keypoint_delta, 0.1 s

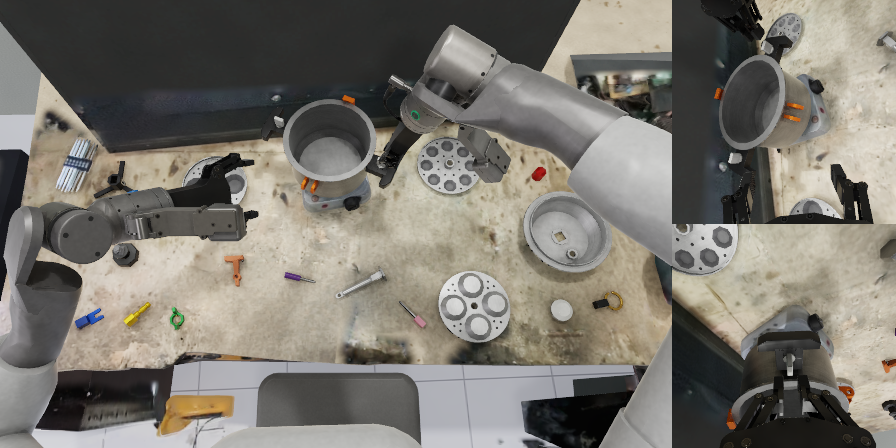R 80 678 364, -23 97 11, -41 0 -91, 14. L -134 660 297, 65 60 47, 3 60 -80, 72. Camera 849, 0 94 34, 100 0 0

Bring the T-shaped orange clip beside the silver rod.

R500500500498500496502500504 L539502495474521490519512477
